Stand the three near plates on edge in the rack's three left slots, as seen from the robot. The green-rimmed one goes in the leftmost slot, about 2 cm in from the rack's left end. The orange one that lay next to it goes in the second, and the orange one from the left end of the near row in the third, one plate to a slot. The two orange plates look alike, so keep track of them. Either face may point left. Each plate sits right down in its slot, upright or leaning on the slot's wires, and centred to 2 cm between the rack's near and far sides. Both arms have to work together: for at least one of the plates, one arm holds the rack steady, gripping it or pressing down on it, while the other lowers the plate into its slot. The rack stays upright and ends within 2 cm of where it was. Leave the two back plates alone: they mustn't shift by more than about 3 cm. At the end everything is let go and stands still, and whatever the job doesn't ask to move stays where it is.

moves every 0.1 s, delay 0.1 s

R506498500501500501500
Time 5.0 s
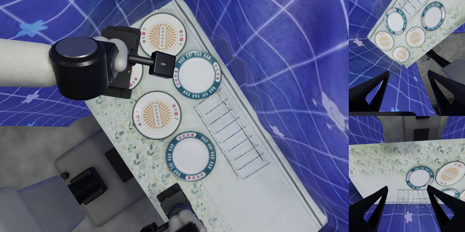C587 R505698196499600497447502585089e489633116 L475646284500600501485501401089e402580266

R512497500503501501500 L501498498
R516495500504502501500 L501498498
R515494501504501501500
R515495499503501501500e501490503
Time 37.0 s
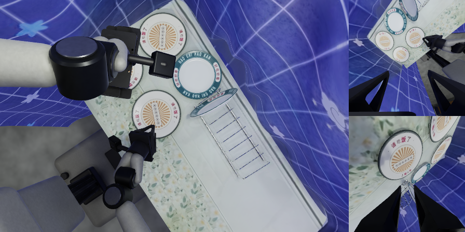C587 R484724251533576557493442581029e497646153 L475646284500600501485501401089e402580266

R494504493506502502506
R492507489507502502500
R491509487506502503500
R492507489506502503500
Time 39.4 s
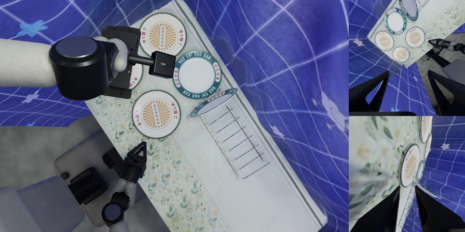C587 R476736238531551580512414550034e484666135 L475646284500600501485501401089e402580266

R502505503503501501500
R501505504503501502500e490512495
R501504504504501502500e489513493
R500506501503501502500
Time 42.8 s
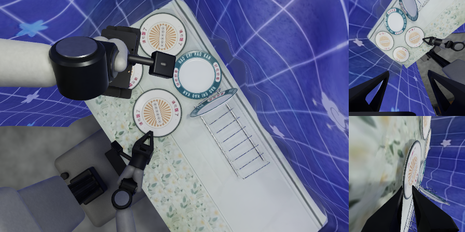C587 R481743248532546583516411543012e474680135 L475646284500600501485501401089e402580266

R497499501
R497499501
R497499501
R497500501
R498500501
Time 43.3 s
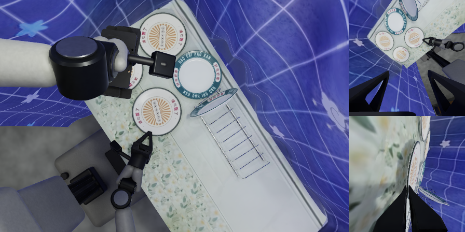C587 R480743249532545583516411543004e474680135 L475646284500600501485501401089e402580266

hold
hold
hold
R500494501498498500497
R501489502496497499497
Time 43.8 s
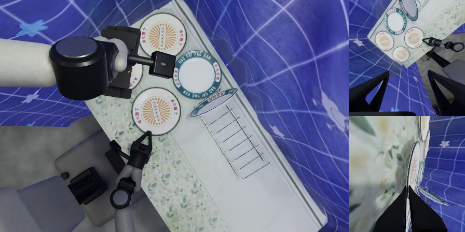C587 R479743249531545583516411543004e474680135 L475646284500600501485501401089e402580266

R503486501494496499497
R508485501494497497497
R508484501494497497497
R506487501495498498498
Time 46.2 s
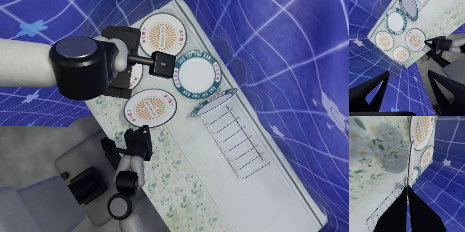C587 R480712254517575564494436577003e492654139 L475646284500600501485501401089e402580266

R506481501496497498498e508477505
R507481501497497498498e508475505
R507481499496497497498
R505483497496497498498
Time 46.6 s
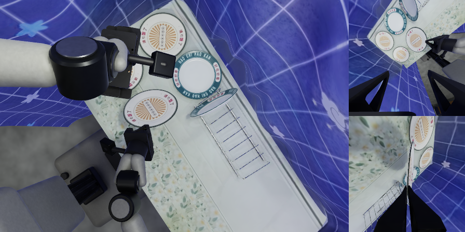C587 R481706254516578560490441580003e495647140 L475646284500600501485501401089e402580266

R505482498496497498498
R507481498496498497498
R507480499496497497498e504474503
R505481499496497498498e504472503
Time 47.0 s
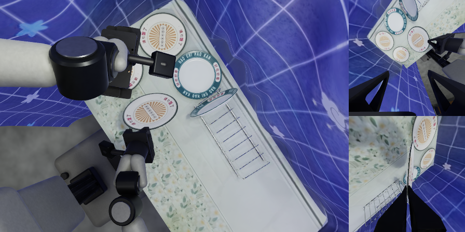C587 R481701252514582555486447583003e496641140 L475646284500600501485501401089e402580266

R508481497496497497498
R508484495496497498498
R509484494496498498498
R509480496496498497498e499474499
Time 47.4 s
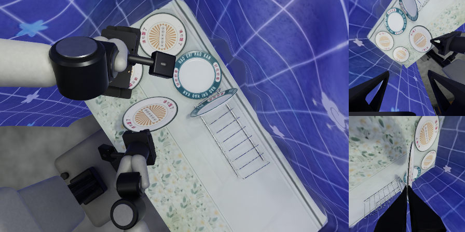C587 R482695250513585550481452586003e497632140 L475646284500600501485501401089e402580266

R506481495496497498498e499472500
R508481496496497497498
R509484495495497497498
R508488498497498498498
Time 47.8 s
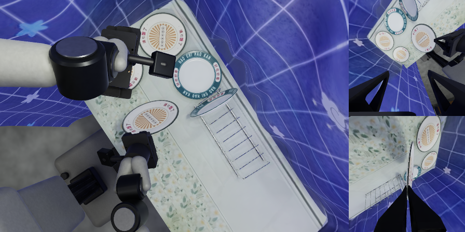C587 R483690248512588545477458588003e497624139 L475646284500600501485501401089e402580266

R509487497498499498498
R510488493497499498498e495476498
R512484494496498497498e494472499
R512482495496497497498
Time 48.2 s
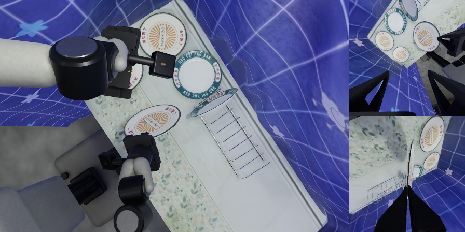C587 R485686246512591541474463589003e496619139 L475646284500600501485501401089e402580266

R510483494496497498498
R512484494496498497498
R512484494496498497498
R508488497e494483500
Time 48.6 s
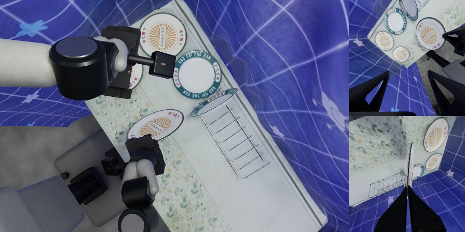C587 R488682243512593535469470590003e494613138 L475646284500600501485501401089e402580266

R510489497498499498498e494482500
R512489496497498498498
R512487496496497498498
R514485495496497498498
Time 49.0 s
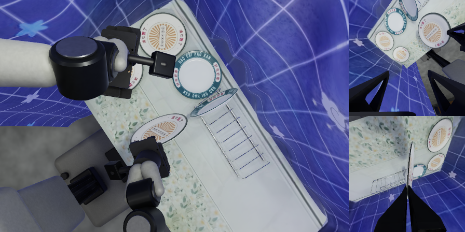C587 R491679241512594531466475590003e492608138 L475646284500600501485501401089e402580266

R514485495496497498498
R514486494495498498498
R512488496496498498498
R513489499497497498498
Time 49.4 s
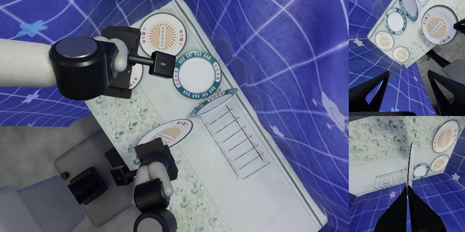C587 R495676238512596524462482591003e492606138 L475646284500600501485501401089e402580266

R514490500497497498498
R516490501496497497498
R515490501496497498498
R515490502496497498498
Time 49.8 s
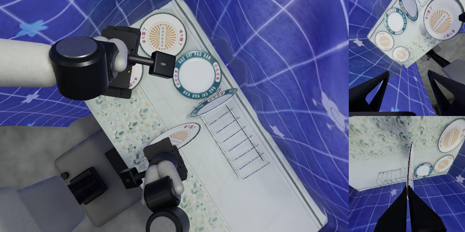C587 R501674237513597519458488590003e492606140 L475646284500600501485501401089e402580266

R515491501496497498498
R513491502497497498498
R512492504498498499498
R511494506498498499498
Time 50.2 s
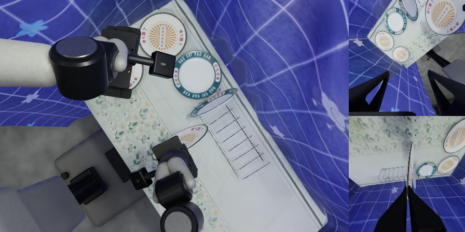C587 R506673237514598513454495589003e494606143 L475646284500600501485501401089e402580266

R510495506498498499498
R508496506
R508495505499499499498
R507496504499499499498
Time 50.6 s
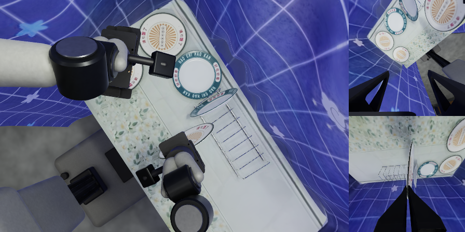C587 R510672238515598511452498588003e495607146 L475646284500600501485501401089e402580266

R506496505499498499498
R506496505
R506496504499499499498
R506496503
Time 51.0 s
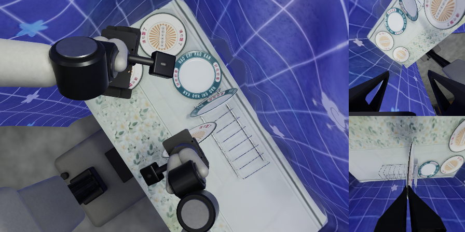C587 R512672239516598509451500587003e496607148 L475646284500600501485501401089e402580266

R506495504
R506495504500499499498
R506496504
R505496504499499499498
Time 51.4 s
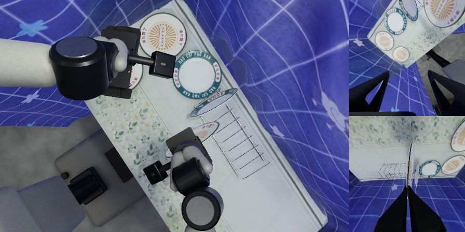C587 R514672240516598508450501587003e496608150 L475646284500600501485501401089e402580266

R506496503
R506495504499499499498
R506495504
R506495504
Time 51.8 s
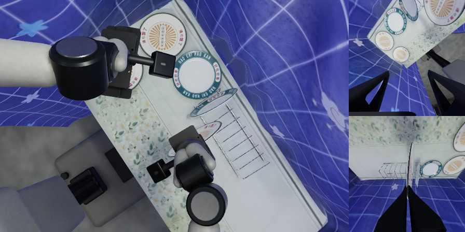C587 R516673240516599506449504586003e497608152 L475646284500600501485501401089e402580266

R504496503500499499498e498494505
R503496502e498493504
R500495502
R500493503
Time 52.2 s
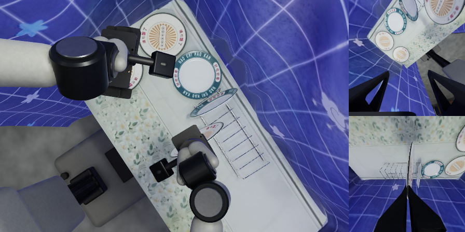C587 R517674240516599504449505586003e497608153 L475646284500600501485501401089e402580266

R500494503
R501495503
R500496502
R500496502
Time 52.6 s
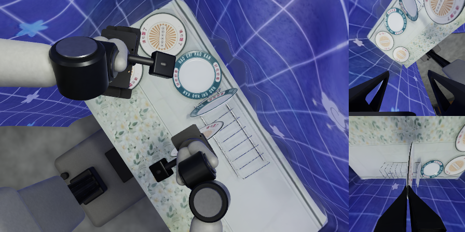C587 R517673240517598504449505586003e496608153 L475646284500600501485501401089e402580266

R501497501
hold
hold
hold
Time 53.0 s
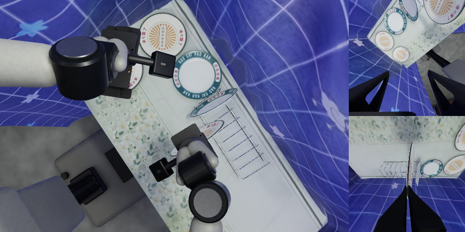C587 R517672241517598505449505586003e496608154 L475646284500600501485501401089e402580266

R503504504
R505508507
R506511510500500499498
R505513509
R506513510500500499498
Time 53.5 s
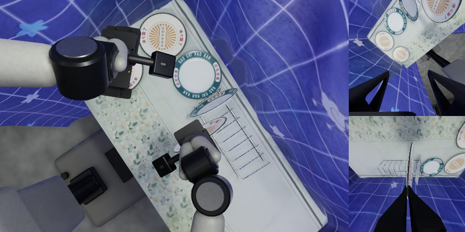C587 R519674244518598505449505586003e497609156 L475646284500600501485501401089e402580266

R506512510501500498498
R505511509
R505512509
R507512509500500498498
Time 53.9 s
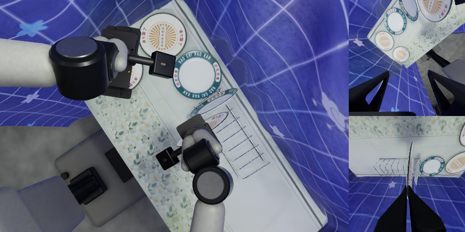C587 R522678247520598506449505586003e498612160 L475646284500600501485501401089e402580266

R506514509
R505514508499500498498
R506514508
R506513508499500498498
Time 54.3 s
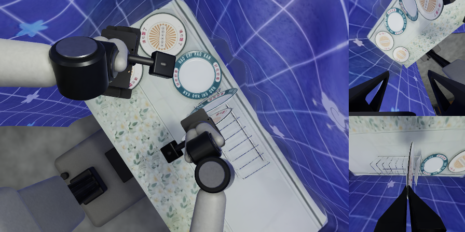C587 R524682251523597505449507586003e499615164 L475646284500600501485501401089e402580266

R505512508
R504512508500500498498
R505513508
R505514507500500498498
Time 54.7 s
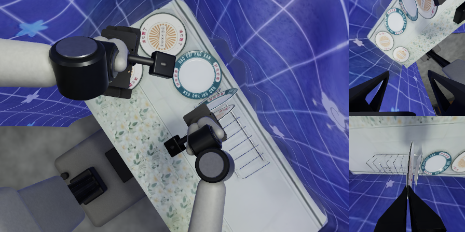C587 R527686254525597505449509585003e500618167 L475646284500600501485501401089e402580266

R506514507
R505514507499501498498
R505514508
R504513507500500498498
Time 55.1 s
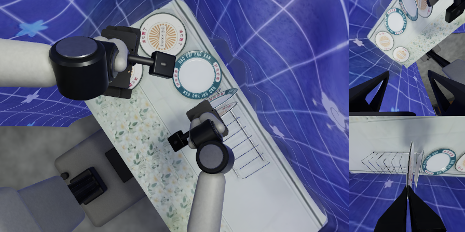C587 R529691256528596504449511586003e500622171 L475646284500600501485501401089e402580266

R504513506
R504513504500500499498
R504513504500500499498
R503511504500500498498
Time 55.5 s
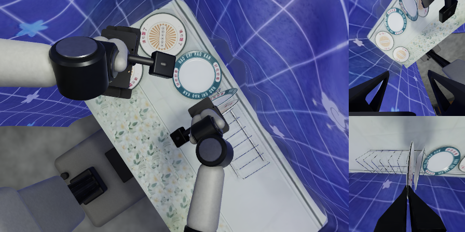C587 R531695258530595505450512586003e500624174 L475646284500600501485501401089e402580266

R503510504
R502509504
R502509503
R502508503500500499498
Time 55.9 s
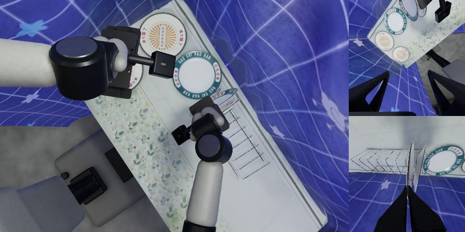C587 R532699260531595505450513586003e499626175 L475646284500600501485501401089e402580266

R502507502
R501507502
R501507501500501499498
R501507501
